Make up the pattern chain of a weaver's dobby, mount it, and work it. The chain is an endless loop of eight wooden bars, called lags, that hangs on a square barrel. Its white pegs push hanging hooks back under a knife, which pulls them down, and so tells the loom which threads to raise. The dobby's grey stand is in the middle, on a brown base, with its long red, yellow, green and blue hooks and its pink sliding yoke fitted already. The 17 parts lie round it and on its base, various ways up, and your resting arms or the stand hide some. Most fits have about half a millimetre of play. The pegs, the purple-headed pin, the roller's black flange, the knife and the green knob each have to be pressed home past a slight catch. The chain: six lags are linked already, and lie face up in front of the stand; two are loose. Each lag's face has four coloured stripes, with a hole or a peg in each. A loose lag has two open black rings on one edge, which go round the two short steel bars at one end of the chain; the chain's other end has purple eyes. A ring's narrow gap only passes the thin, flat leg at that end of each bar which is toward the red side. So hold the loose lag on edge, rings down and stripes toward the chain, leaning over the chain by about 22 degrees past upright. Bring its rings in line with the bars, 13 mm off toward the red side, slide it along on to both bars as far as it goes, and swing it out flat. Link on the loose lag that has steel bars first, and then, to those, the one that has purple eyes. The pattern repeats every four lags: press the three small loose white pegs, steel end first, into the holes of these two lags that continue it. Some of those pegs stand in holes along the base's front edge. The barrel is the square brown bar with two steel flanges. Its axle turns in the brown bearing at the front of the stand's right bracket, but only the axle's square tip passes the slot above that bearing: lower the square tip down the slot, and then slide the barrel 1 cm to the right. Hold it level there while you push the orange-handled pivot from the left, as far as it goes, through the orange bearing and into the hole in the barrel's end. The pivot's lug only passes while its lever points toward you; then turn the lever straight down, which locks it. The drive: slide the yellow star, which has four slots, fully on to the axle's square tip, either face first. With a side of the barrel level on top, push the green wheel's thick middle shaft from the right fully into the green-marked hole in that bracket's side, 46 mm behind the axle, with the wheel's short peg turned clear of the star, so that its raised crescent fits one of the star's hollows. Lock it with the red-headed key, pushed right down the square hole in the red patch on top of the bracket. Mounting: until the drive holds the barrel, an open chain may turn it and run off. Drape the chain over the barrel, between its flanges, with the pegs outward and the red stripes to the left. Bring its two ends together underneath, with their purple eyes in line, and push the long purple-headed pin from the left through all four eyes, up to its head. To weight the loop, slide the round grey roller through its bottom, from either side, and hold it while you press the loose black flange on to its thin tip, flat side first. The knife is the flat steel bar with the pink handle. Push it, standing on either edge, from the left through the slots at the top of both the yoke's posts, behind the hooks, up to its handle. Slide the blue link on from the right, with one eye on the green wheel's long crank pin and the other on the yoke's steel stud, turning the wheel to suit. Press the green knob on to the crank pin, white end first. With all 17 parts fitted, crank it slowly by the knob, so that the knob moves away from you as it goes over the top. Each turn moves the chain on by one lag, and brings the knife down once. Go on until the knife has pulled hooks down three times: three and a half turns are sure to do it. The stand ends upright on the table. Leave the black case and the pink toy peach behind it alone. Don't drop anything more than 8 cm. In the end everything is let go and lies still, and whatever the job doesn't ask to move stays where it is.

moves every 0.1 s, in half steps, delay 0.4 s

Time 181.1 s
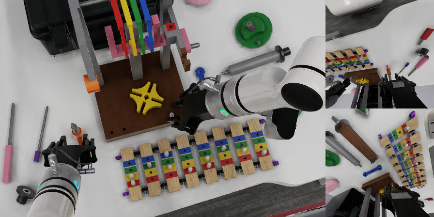C570 R505692322452586516475504403024e590602286 L460691308494577564400499491036e443608211

R495504496500498500488e499492512
R494504498500498500488e498490514
R496502505502500501491
R497504503
